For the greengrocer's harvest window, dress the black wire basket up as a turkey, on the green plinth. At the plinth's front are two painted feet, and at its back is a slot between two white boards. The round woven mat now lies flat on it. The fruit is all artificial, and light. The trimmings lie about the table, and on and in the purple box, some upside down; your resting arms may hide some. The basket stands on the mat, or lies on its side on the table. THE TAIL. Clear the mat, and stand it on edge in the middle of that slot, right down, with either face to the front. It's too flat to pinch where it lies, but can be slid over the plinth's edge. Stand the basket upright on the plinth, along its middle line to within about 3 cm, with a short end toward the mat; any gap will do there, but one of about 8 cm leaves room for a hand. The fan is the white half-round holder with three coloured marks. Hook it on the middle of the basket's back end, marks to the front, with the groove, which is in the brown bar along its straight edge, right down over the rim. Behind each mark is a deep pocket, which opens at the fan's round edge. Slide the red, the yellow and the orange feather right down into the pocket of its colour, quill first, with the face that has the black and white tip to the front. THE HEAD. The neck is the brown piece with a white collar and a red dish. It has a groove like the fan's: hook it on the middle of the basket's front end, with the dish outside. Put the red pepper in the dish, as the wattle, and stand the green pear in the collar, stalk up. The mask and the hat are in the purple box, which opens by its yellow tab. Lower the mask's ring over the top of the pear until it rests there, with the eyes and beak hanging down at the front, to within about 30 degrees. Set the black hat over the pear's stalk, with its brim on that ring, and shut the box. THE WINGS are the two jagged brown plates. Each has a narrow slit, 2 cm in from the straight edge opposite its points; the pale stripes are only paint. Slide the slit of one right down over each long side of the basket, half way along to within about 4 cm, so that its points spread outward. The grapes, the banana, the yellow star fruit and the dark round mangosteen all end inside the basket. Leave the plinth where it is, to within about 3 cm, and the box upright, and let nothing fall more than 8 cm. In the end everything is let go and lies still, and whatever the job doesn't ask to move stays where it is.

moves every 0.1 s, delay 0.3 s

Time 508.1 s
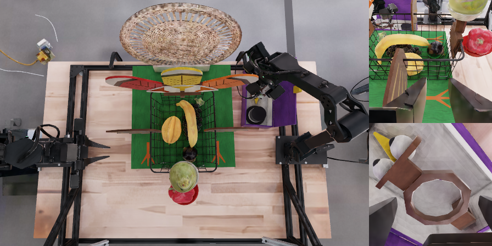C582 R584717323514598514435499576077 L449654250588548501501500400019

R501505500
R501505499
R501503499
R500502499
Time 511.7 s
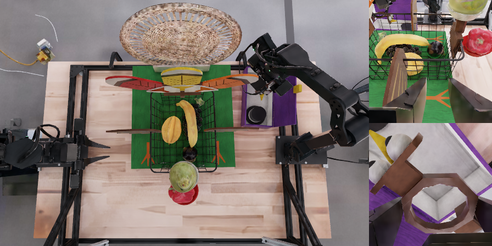C582 R585704324515598513435500576064 L449654250588548501501500400019

R484396484531486502490
R493388471533486504490
R508385461533487507490
R524392454532489510490
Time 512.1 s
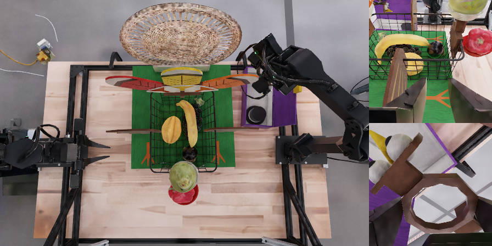C582 R578679323511591540425481563064 L449654250588548501501500400019

R539407454528492512490
R546427461523494512490
R543449471516496511490
R530472483509498507490
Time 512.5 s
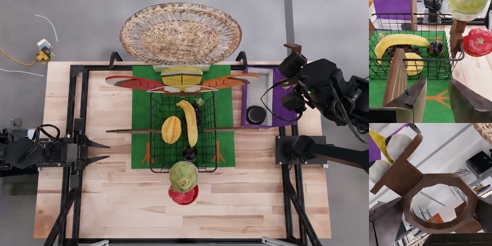C582 R581635308492564577420451533064 L449654250588548501501500400019

R513489494504499503490
R503498499
hold
hold
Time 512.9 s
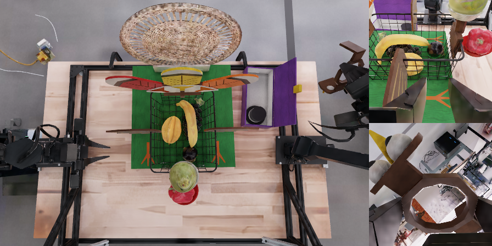C582 R597616297480544587427434517064 L449654250588548501501500400019

hold
hold
R492500501499499501490
R466502503497495504490
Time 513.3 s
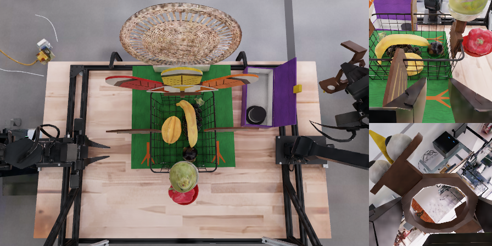C582 R597615297479544588427434516064 L449654250588548501501500400019

R431505501495491508490
R402510493492487511490
R385517477490484512490
R380525458488483512490
R387532442488484510490
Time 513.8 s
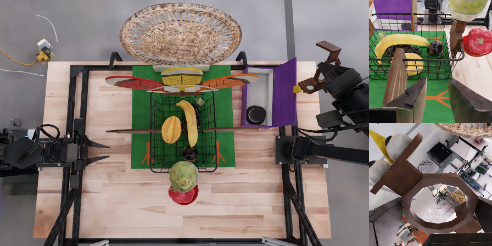C582 R574617297466547582431428513064 L449654250588548501501500400019

R405533434488486509490
R431529439490489506490
R459519459494493504490
R484507483498497502490
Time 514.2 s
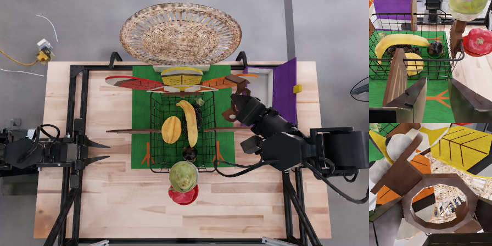C582 R532629279446553566437423510064 L449654250588548501501500400019

R497501496
hold
hold
hold
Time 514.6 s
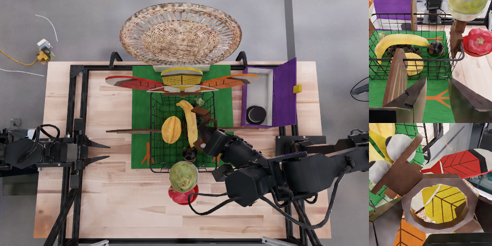C582 R518636265439554557440421511064 L449654250588548501501500400019

L503497501501500500500
L509490505505499499500
L518480508509498498500
L528472513513497498500
L537466516516496498500
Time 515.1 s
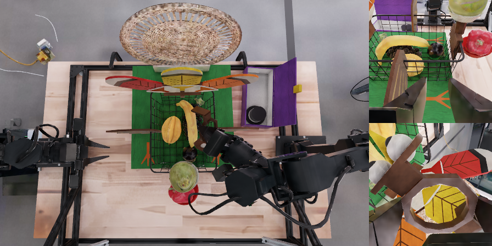C582 R518636265439554557440421511064 L449652250589546501501501400019

L545464518519496498500
L552464519520495499500
L556467519521494500500
L557470519521493500500
